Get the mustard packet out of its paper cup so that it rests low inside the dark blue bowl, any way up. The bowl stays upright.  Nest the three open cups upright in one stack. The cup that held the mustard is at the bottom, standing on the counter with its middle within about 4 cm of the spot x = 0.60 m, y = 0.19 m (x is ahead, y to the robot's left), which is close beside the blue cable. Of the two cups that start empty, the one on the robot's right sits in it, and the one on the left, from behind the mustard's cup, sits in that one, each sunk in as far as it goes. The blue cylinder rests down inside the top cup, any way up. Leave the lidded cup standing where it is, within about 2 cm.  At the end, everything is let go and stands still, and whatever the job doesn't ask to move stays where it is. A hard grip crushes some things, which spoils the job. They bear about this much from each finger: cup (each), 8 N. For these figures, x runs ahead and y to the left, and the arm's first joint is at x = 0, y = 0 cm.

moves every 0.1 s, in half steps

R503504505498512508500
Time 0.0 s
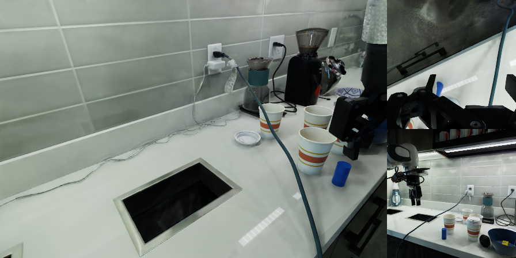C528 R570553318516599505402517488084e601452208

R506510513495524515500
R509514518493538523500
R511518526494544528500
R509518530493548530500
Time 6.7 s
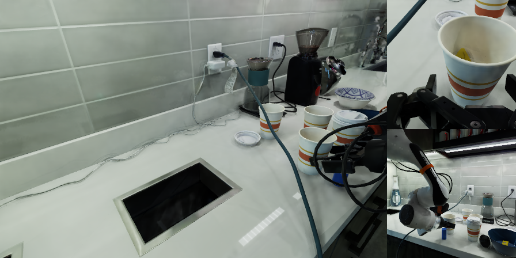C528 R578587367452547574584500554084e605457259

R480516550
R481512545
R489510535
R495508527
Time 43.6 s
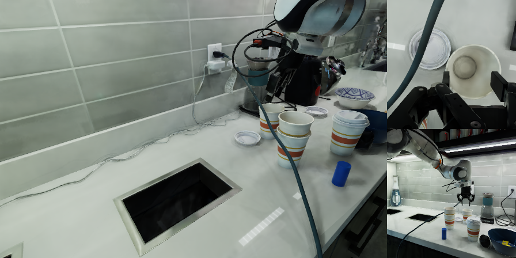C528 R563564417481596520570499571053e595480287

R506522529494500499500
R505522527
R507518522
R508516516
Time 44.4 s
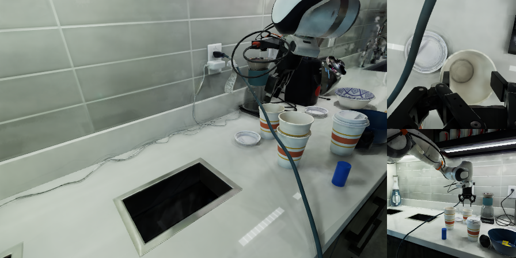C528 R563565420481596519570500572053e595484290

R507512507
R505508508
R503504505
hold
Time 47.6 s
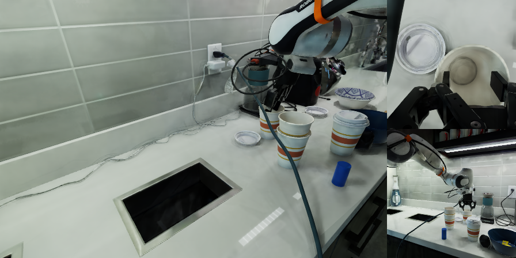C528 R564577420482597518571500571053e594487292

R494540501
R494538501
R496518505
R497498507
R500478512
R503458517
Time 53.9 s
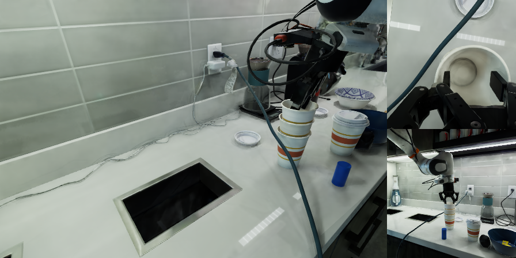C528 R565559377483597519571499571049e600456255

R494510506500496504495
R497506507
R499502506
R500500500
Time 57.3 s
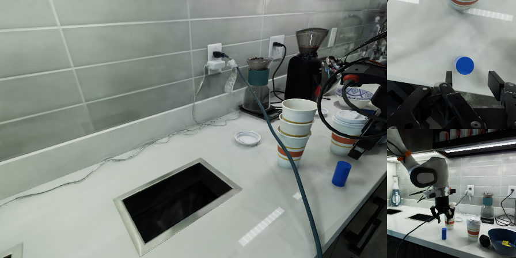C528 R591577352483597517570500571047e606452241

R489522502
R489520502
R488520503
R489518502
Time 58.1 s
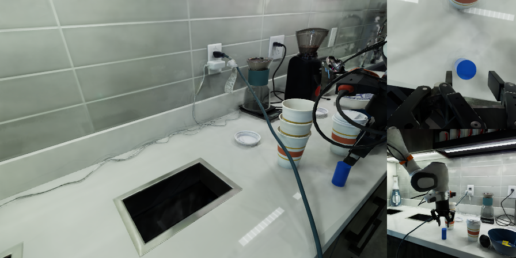C528 R590581353483597516570500571047e606452245

R493498500
R492498498
R493498500
R496498500
hold
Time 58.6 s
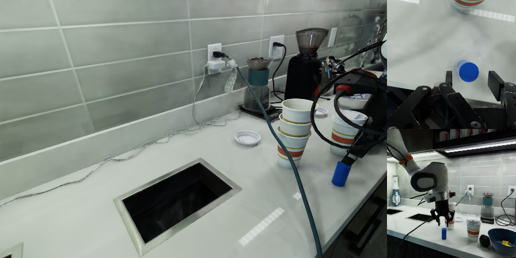C528 R589581353483597516570500572047e605452245

hold
hold
hold
hold
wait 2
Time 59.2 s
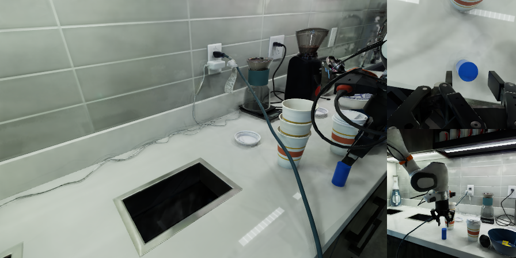C528 R590581353483597516570500571047e605452245

hold
R497512502
R495524503
R493532504
R494538506
R496540505
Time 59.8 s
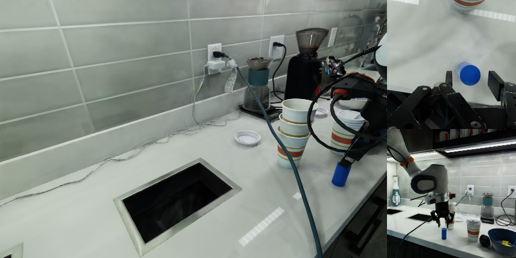C528 R589584353483597517571500571047e605453247

R494538506
R496528505
R496520505
R496510505
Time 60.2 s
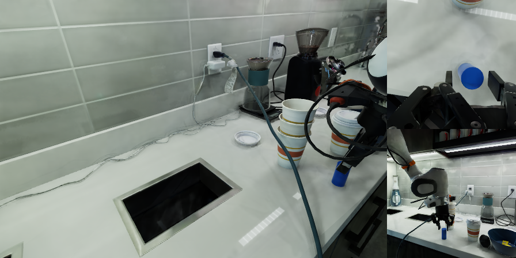C528 R589587353483597516571500571047e604454250

R496506505
R496504505500498500474
R496504505500498500474
R498504504500498500476
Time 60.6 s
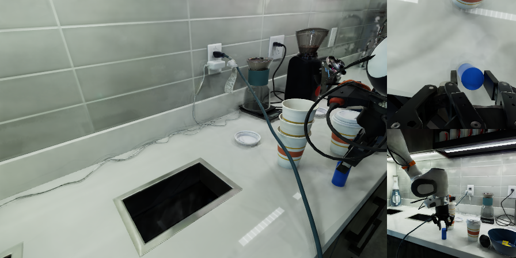C528 R588588353483597516571500571032e604454250

R499504506500498500485
R500504504500498500492
R502504503500500500492
R503504501500500500492
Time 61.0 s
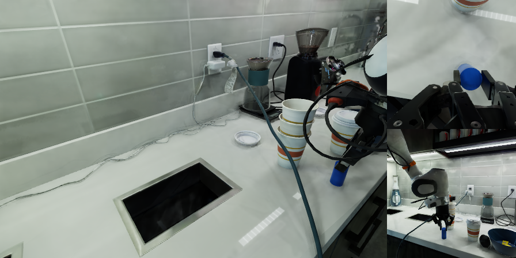C528 R588588354483597517570500571029e604454250

R504504500
R503504498
R503504498
R503504498
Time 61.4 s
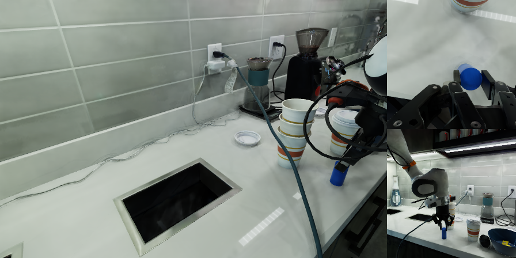C528 R588588354483597517570500571029e604454250

R503474498
R503444498
R501400497
R499358494
R496328490
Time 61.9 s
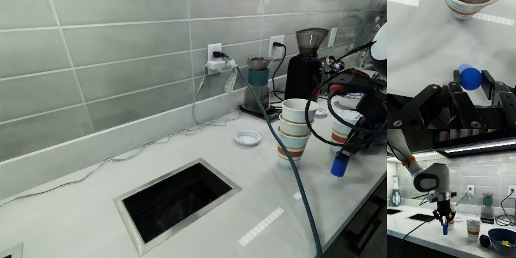C528 R588579356482597517569500572029e605453246

R499358484
R502360480
R503362479495504496490
R501350483494504494490
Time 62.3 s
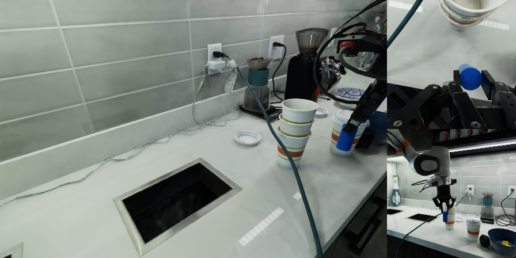C528 R587560356481597517569500573029e607451236

R494338494494504494490
R486334504496504493490
R473370521496506493490
R460406537496506493490
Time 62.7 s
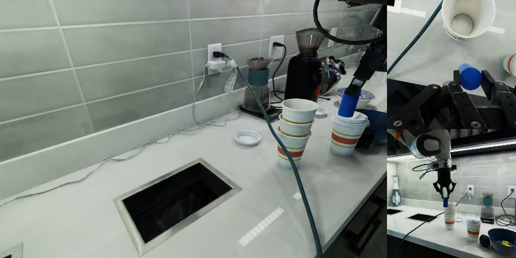C528 R583539359482597517568500573029e607450232

R453440546494506494490
R449472558493506493490
R449490562493506493490
R454498559493506493490
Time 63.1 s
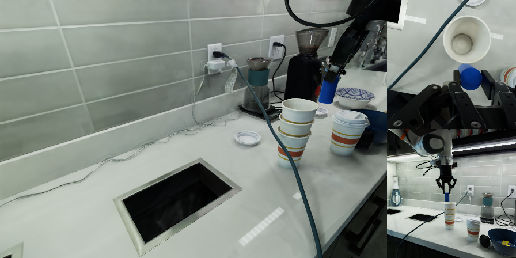C528 R574535367482597517569500573029e605451238

R461498550493504493490
R476490534496504493490
R483486525496506493490
R488482519496506493490
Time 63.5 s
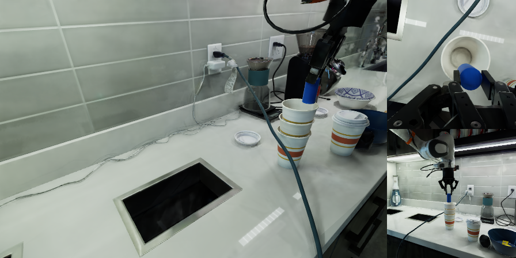C528 R569537374482597515568501573029e603453247

R488482515496506493490
R489482512496506493490
R490484511497506492490
R492484510497506492490
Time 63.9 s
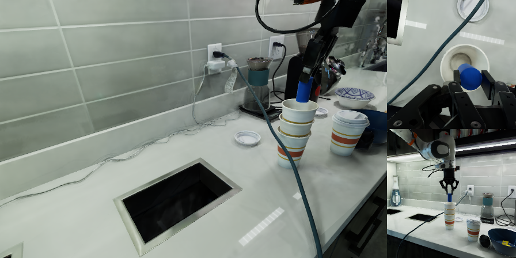C528 R566537376482597515568501573029e602454250

R492484510497506492490
R494484509497506492490
R496482505497506495490
R500482500497504495490
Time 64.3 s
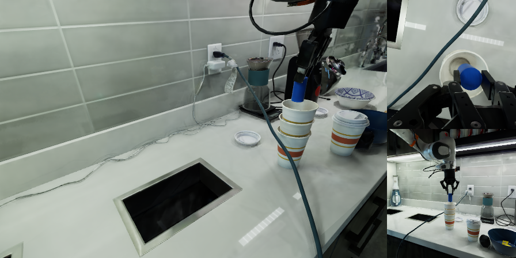C528 R565538379483597515569501573029e601455252

R504482495497504495490
R505480492497504495490
R506480491499504494490
R506480491499506494490
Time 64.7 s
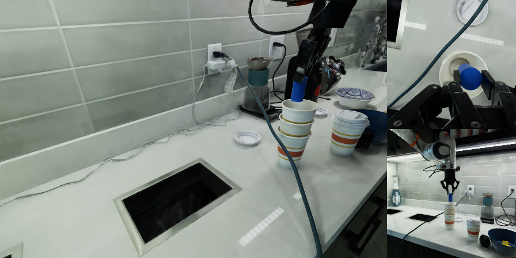C528 R565537379483597515569501573029e601455253

R505482492499504494490
R504486491500504496490
R505490492
R506496494
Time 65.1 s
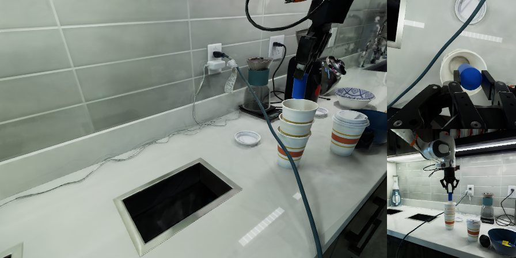C528 R565535378485598514570500571029e601455252

R506498494
R504500495
R502502496
R500504496
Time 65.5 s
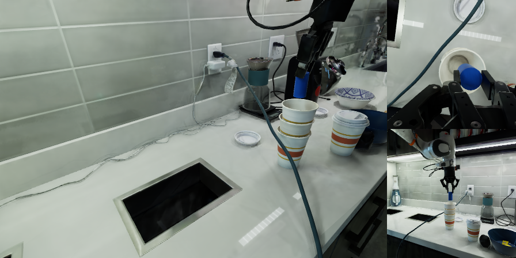C528 R565535378486598515570500571029e601455252

R500504496
R500504496
R501504497
hold
hold
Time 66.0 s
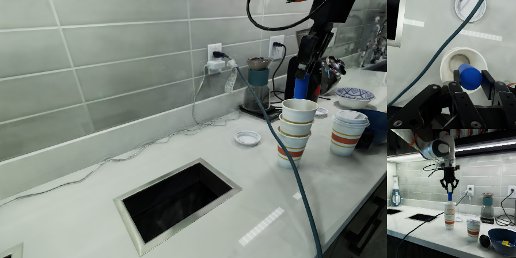C528 R565535378486598514570500571029e601455252

hold
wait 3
R505522497494500494490
R511544488489500490490
R506572491488500489490
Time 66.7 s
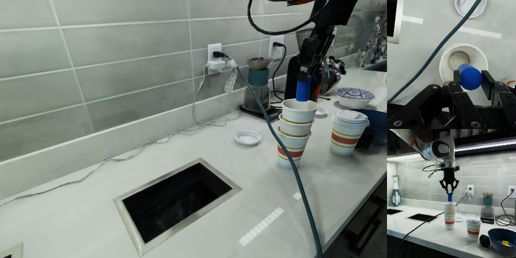C528 R566538376488598513570499571029e601455252

R499592498490500492490
R494574506492500495490
R490578514
R490582518
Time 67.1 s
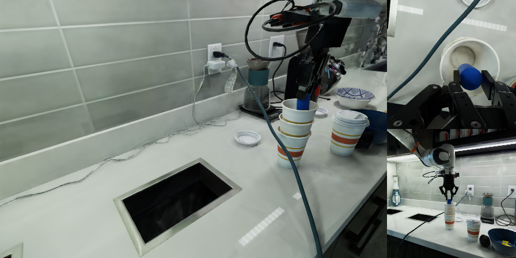C528 R567549375491599509570500572029e600456255

R490576518499502498490
R489570516
R489558516
R488548515
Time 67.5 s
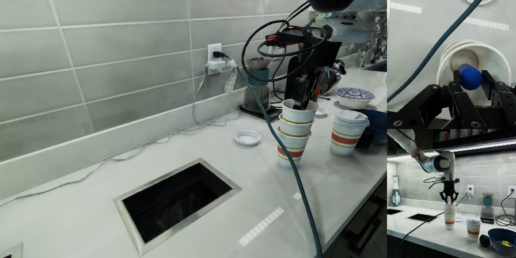C528 R566558376491599508570500572029e599458259

R490532514
R493520511
R493510511
R495506510
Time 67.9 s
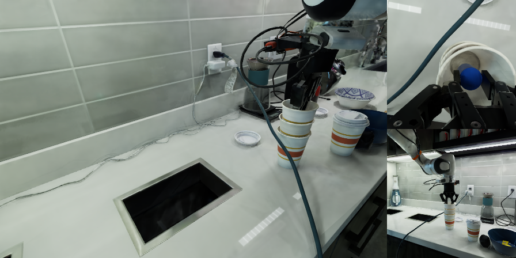C528 R566561376491599508570500572029e599458260

R495506510500500500514
R495506510500500500507
R495506510500500500507
R495506510
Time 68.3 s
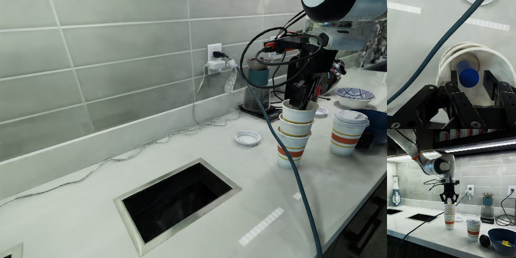C528 R565561377491599508570500571035e599458260

R495504508
R495502508
R498498508
R500496504
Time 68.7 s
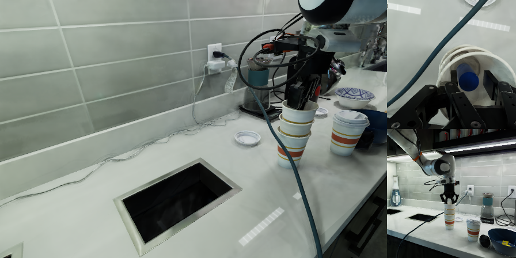C528 R565562378491599509570500571035e599459261

R501498502
hold
hold
R504480495
R506460494
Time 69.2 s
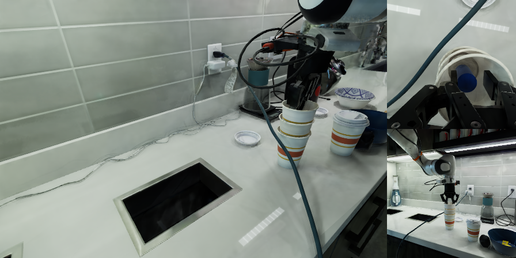C528 R565561378491599509570500571035e599459261

R508434490
R509412485
R530392472499500498540
R548380463499500498540
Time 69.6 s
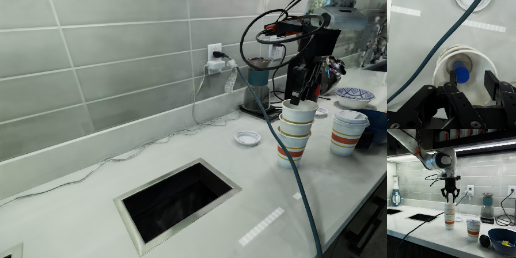C528 R566550379491599509570500571042e600458259

R562392459497500499540
R568410458497498499539
R550444464498496501530
R530472472498496501522
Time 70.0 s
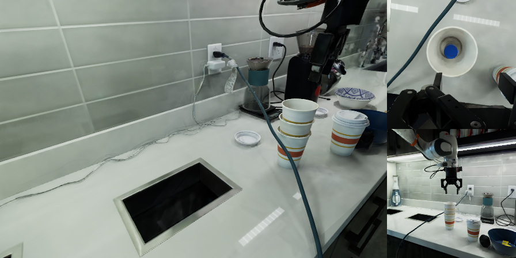C528 R575537376492599510572499570075e602455252

R511492476498496501514
R503502479497494502506
R501504478497494502500
R502504480497494502500
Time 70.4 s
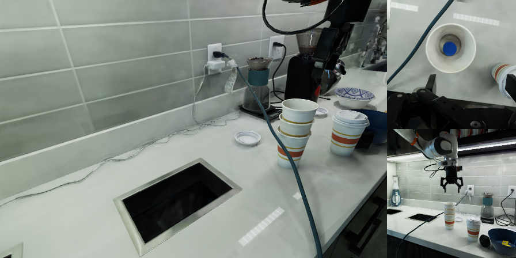C528 R576537375492599509571499570085e602454252

R501502483
R499500484
R497496488
R496496490
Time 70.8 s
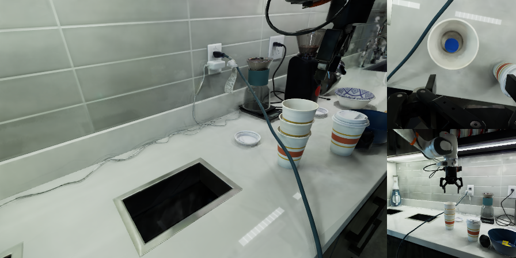C528 R576537374492599508570500571085e603454251

R496496493
R496498498
hold
hold
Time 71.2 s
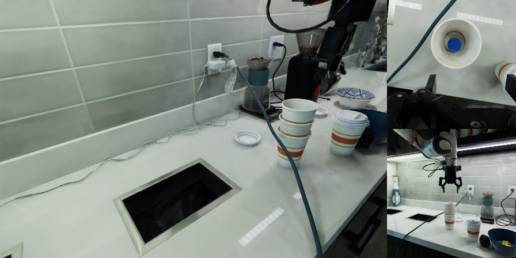C528 R576536373491599508570500572085e603454250

R500502504
R500502504
R500502504
R500502504
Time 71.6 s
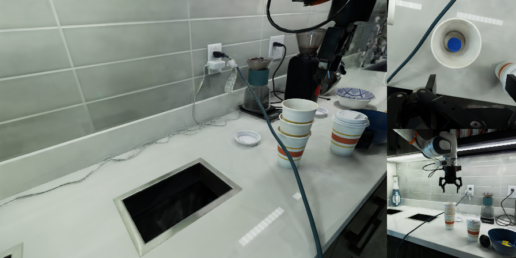C528 R576536373491599508570500572085e603454250

R500502504
R500502504
R500502504
R499502503
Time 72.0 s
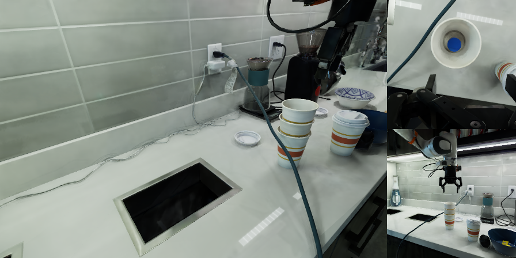C528 R576536373491599508570500571085e603454250

R499502503
R499502503
R499502503
R499500503
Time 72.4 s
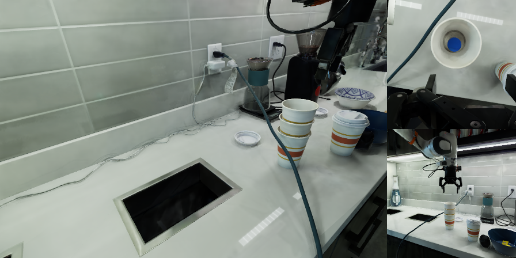C528 R576537373491599508570501571085e603454250

R499500503
R499498503
R499498503
R499498503
R499498503
R500498504
R500498504
R499498503
R499498503
R499498503
done
